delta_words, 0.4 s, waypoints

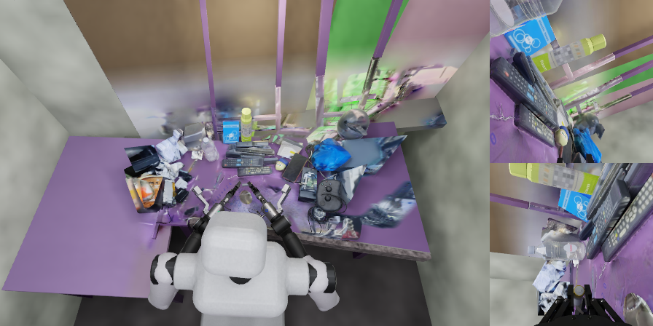R 24 1244 590, -54 16 83, 24 97 -3, 13. L -37 1247 589, 59 4 80, 28 -95 -16, 31. Camera 1342, 0 87 50, 100 0 0

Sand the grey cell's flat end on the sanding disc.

R left 6 down 15 away 1 tipaway 13 ccw 24 tipright 28 close 13 L left 6 down 26 near 16 tipaway 15 cw 17 tipleft 37 close 31
